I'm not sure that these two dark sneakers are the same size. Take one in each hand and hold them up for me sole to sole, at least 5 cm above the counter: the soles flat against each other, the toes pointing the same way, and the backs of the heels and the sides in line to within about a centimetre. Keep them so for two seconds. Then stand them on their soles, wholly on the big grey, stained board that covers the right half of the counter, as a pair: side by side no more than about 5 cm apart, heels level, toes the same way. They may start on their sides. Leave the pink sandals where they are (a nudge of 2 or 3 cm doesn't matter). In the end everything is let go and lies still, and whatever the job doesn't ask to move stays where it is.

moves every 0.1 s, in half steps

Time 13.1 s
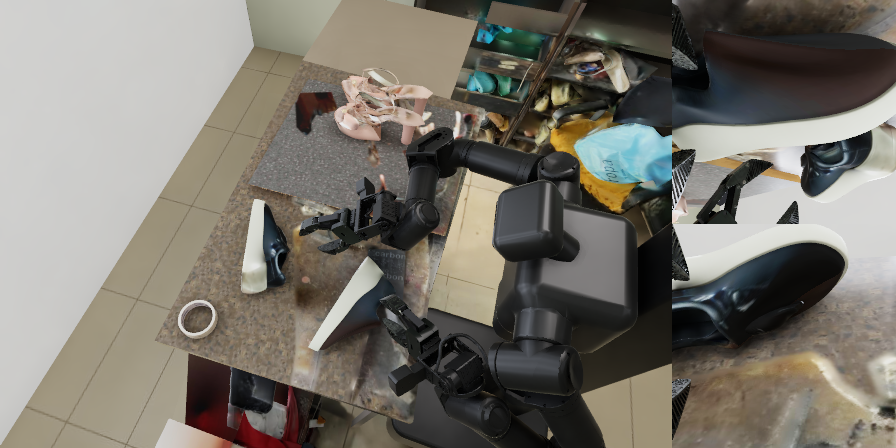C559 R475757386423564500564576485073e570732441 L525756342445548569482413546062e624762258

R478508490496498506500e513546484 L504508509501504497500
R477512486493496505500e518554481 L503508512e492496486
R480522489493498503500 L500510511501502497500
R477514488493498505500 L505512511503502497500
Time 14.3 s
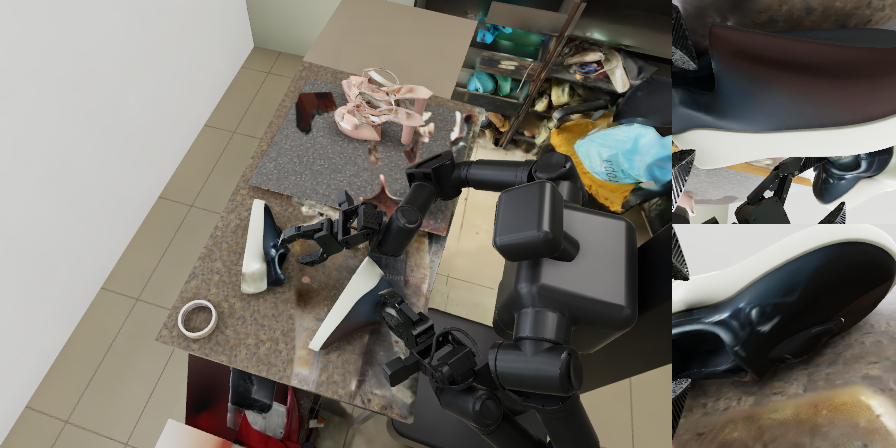C559 R461760379416552489553582481073e575747434 L525760349449547572480412544062e621763256

R475508491 L491504510500498500500
R477508492496498502500 L491502510
R478504494 L491502510498498501500
R480506498 L490500511
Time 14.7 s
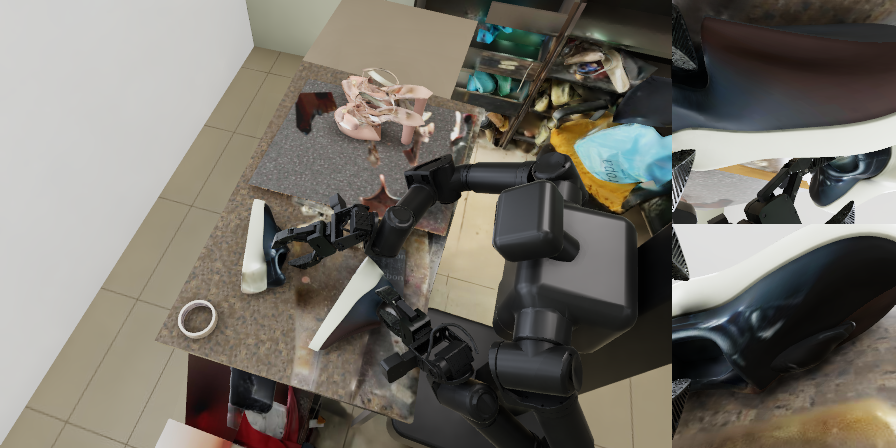C559 R456762377415551487553583480073e574748432 L523761350447548570480413545062e619765258

R481504497 L492498512e482508499
R483500496 L491500510e483504496
R490498498e491484504 L496502506
R490498498e490484507 L495502504500498500500
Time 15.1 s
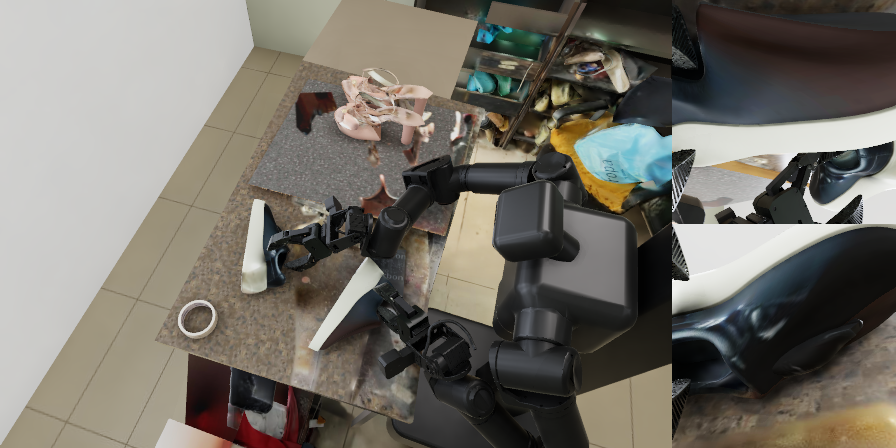C559 R453763376415551487553582479073e573747430 L522761352447548570480413545062e616767258

R488494503 L493502505
R486498502 L494502507
R488500497 L494502507498498501500
R488498498 L493502505
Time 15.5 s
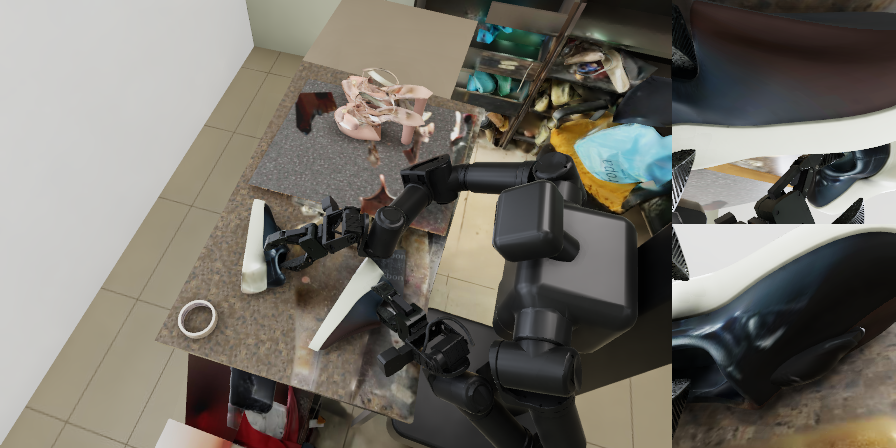C559 R451763376415551487553582480073e571745430 L521761353446548569480413545062e615768259

R489498500 L495498509e487502495
R491498499 L495500504e487500490
R493498499e492484506 L497500503
R493496499e492482508 L497500503
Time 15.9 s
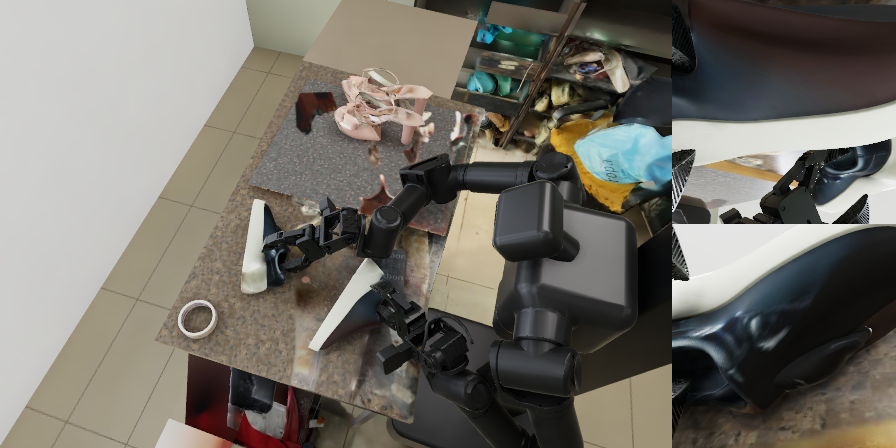C559 R449763375415551487553582479073e570744429 L520761354446548569480413545062e613768259

R493494505 L495502504
R493500505 L494502502
R494502501 L494502502500498500500
R493500499 L497500503
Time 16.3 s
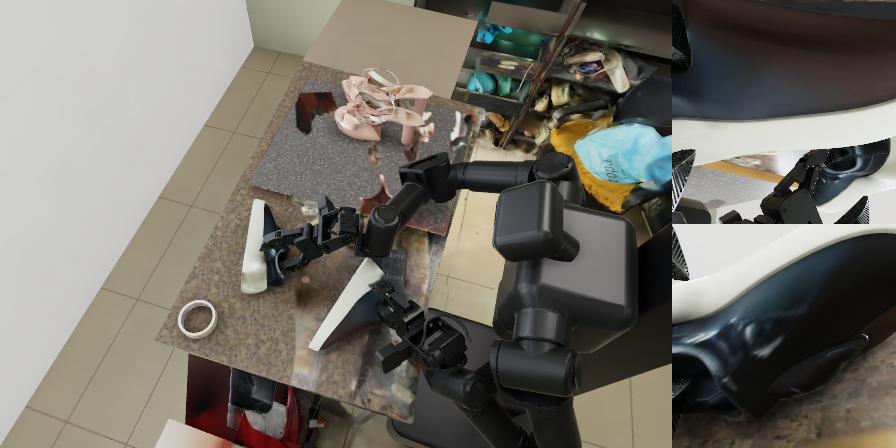C559 R448763376415551487553582479073e570743430 L520761355445548569480413545062e612769260

R492498497 L497500503
R493498499 L497500503
R493498499e494484507 L495500504500498500500
R493498499e492484508 L495500504
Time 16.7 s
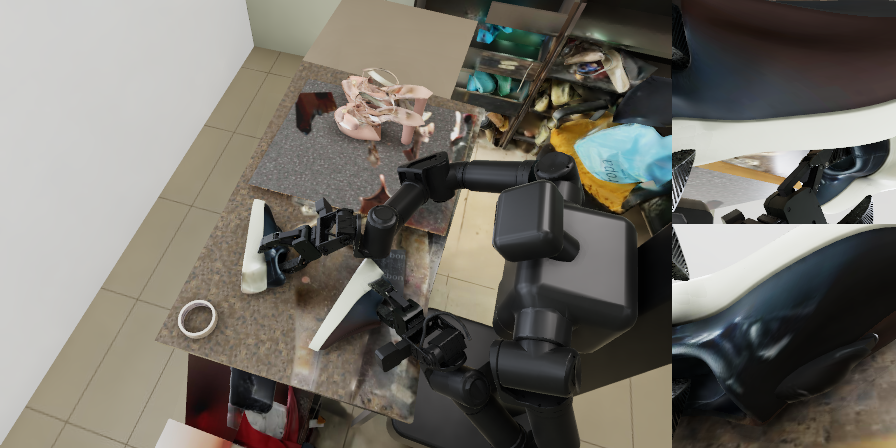C559 R447763375415551487553582479073e569742429 L519761355445548568479413545062e612769261

R493496505 L497500503e489500494
R494498507 L497500503e487498490
R497500503
hold
